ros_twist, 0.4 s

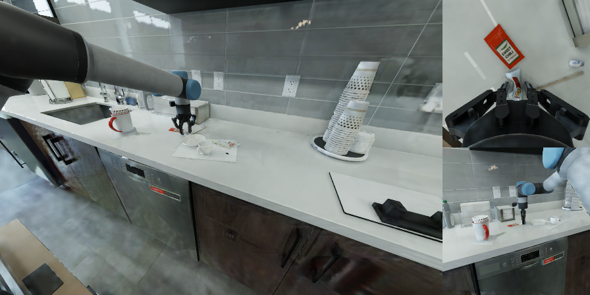R 770 25 22, -1 0 -100, 86 -51 0, 38. Camera 156 -452 364, 79 33 -51, 40 -92 3

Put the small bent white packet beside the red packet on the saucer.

twist: {linear: {x: -0.001, y: 0.000, z: -0.001}, angular: {x: 0.00, y: 0.00, z: -0.02}}
gripper: {position: 0.000}
